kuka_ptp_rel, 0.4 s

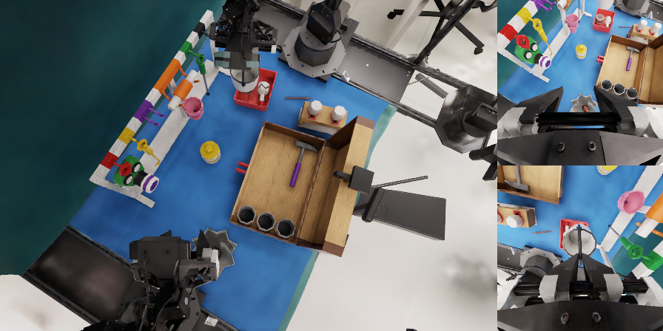R joints -20 -11 10 1 90 -46, 110 -183 254, 1 0 -100, 91 41 1, 4. L joints -43 -48 41 41 79 -72, -1 254 282, 35 -61 -71, -86 -51 1, 59. Camera -118 201 891, 12 -22 -97, -87 -49 0

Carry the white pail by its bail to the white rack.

R: PTP_REL {A1 -7.03, A2 0.06, A3 -2.56, A4 0.19, A5 2.82, A6 8.05}
R: GRIP(0.0)
L: GRIP(59.9)
